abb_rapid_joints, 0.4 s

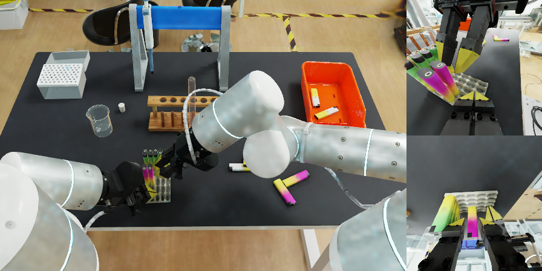R joints -60 54 -45 104 -95 51 -129, 598 117 66, 3 64 -77, -100 4 0, 28. L joints 80 76 68 117 61 96 -11, 550 138 20, 31 -64 -71, -90 -43 -1, 0. Camera 66 24 859, 63 -2 -78, -2 -100 1
T_ROB_R: MoveAbsJ [-60.3,54.0,-44.8,103.5,-95.4,51.5,-129.2], vmax, fine, tool0;
T_ROB_R: g_MoveTo 28.2;
T_ROB_L: MoveAbsJ [79.8,76.0,68.1,116.7,60.7,95.9,-11.2], vmax, fine, tool0;
T_ROB_L: g_MoveTo 0.0;

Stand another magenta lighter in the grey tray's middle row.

T_ROB_R: MoveAbsJ [-64.9,55.6,-39.7,107.7,-93.5,49.6,-128.8], vmax, fine, tool0;
T_ROB_R: g_MoveTo 41.8;
T_ROB_L: MoveAbsJ [79.9,76.0,68.2,116.6,60.6,95.8,-11.3], vmax, fine, tool0;
